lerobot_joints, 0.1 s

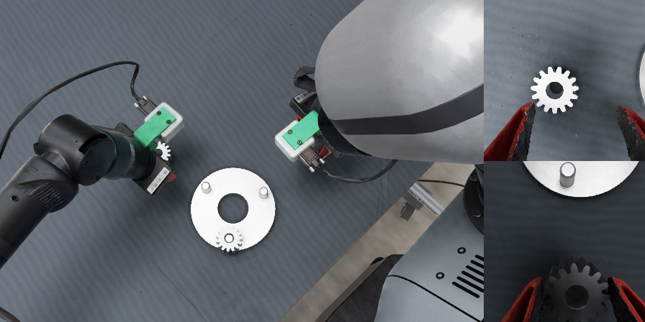R joints 11 147 -37 -39 -83 24, 237 -68 72, 3 34 -94, 100 -10 0, 42. L joints -20 143 -67 19 65 10, 390 120 52, 1 -34 -94, -100 -6 1, 62. Camera 122 193 805, 22 -22 -95, -70 -71 0
{"right_j1.pos": 10.7, "right_j2.pos": 146.6, "right_j3.pos": -36.5, "right_j4.pos": -38.7, "right_j5.pos": -83.0, "right_j6.pos": 23.6, "right_grip.pos": 47, "left_j1.pos": -19.9, "left_j2.pos": 143.4, "left_j3.pos": -67.1, "left_j4.pos": 18.9, "left_j5.pos": 65.0, "left_j6.pos": 10.0, "left_grip.pos": 68}

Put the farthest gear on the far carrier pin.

{"right_j1.pos": 10.7, "right_j2.pos": 146.6, "right_j3.pos": -36.5, "right_j4.pos": -38.7, "right_j5.pos": -83.0, "right_j6.pos": 23.6, "right_grip.pos": 31, "left_j1.pos": -20.8, "left_j2.pos": 144.5, "left_j3.pos": -70.2, "left_j4.pos": 17.6, "left_j5.pos": 64.2, "left_j6.pos": 11.6, "left_grip.pos": 69}
